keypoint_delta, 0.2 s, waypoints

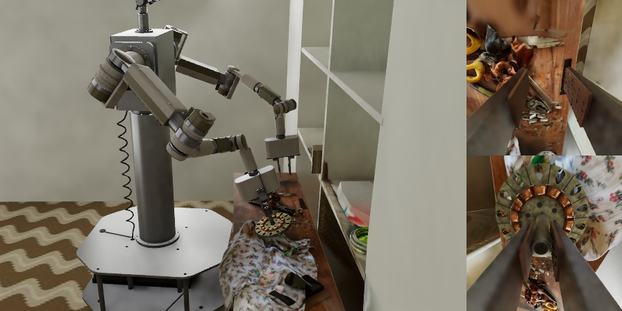R 131 798 1574, 34 94 5, -93 34 -13, 16. L 236 809 1993, 13 99 -1, 99 -13 1, 38. Camera 941, 0 34 94, 100 0 0

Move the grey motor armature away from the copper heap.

R487523481488503500517493504 L500500500496501500504499500
